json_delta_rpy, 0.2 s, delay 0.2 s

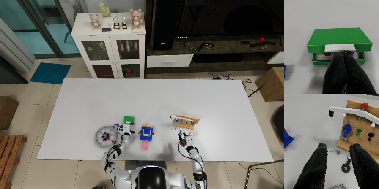R 272 -241 161, 89 25 -38, 27 -96 1, 28. L 394 144 39, 92 -7 -39, -8 -100 -1, 0. Camera 28 42 1169, 49 -1 -87, -1 -100 0

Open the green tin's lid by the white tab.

{"right": {"grip": 0.37}, "left": {"position": {"x": 15.6, "y": -0.3, "z": 12.6}, "rotation": {"roll": 0.1, "pitch": 1.4, "yaw": -0.1}}}
